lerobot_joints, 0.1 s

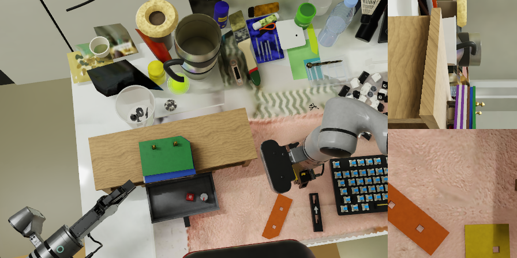R joints 54 76 -158 -95 70 61 -32, 273 -213 29, 1 -1 -100, 99 15 1, 63. L joints 148 91 49 60 92 -103 -262, 259 148 142, 58 -82 -5, 3 -5 100, 11. Camera 126 36 989, 27 -4 -96, -14 -99 0
{"right_j1.pos": 53.6, "right_j2.pos": 76.3, "right_j3.pos": -157.7, "right_j4.pos": -94.8, "right_j5.pos": 70.3, "right_j6.pos": 60.7, "right_j7.pos": -32.1, "right_grip.pos": 99, "left_j1.pos": 148.4, "left_j2.pos": 91.1, "left_j3.pos": 48.8, "left_j4.pos": 59.6, "left_j5.pos": 91.6, "left_j6.pos": -103.2, "left_j7.pos": -261.6, "left_grip.pos": 17}

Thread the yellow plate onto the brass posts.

{"right_j1.pos": 52.4, "right_j2.pos": 79.0, "right_j3.pos": -158.5, "right_j4.pos": -92.2, "right_j5.pos": 68.5, "right_j6.pos": 59.7, "right_j7.pos": -32.3, "right_grip.pos": 100, "left_j1.pos": 148.4, "left_j2.pos": 91.1, "left_j3.pos": 48.8, "left_j4.pos": 59.6, "left_j5.pos": 91.6, "left_j6.pos": -103.2, "left_j7.pos": -261.6, "left_grip.pos": 16}
